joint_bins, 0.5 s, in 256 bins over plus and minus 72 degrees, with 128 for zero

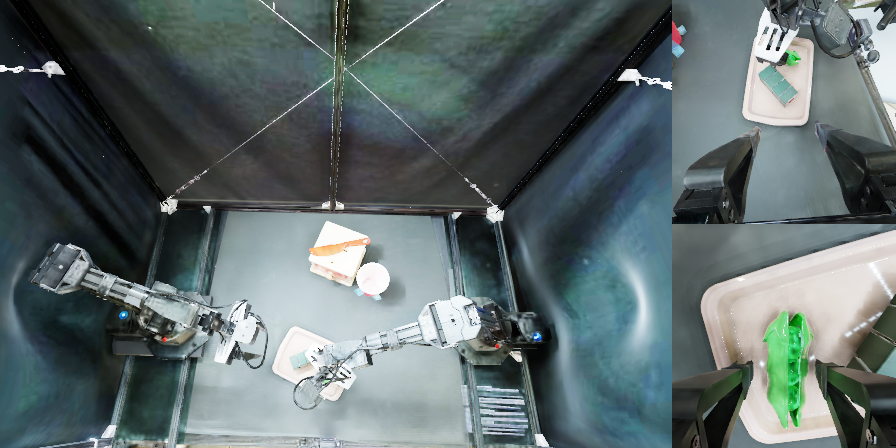R joints 12 32 -5 6 61 -42, -123 -7 22, -9 -1 -100, 60 79 -6, 47. L joints -16 -36 52 4 33 -7, -71 184 188, -16 -64 -75, -97 23 2, 55. Camera -222 11 1227, 44 -2 -90, 2 -100 3

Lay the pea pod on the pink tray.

125 95 146 128 138 132 194 128 128 128 128 128 128 225
